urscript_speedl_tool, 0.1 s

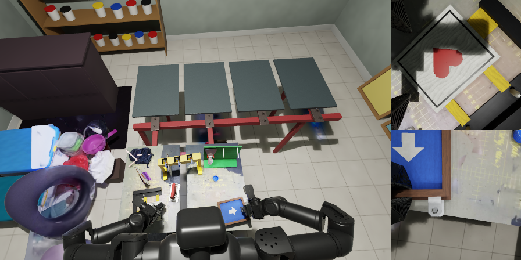R 288 1290 143, -3 99 13, 98 1 21, 12. L -266 1337 106, 1 100 -1, 58 0 82, 89. Camera 1351, -2 88 48, 100 2 0

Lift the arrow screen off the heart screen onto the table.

speedl(in_tool([0.148, -0.139, 0.021, 0.33, 0.08, -0.86]), a=5) # right
rq_move(255) # right
speedl(in_tool([0.000, 0.000, 0.000, 0.00, 0.00, 0.00]), a=5) # left
rq_move(14) # left
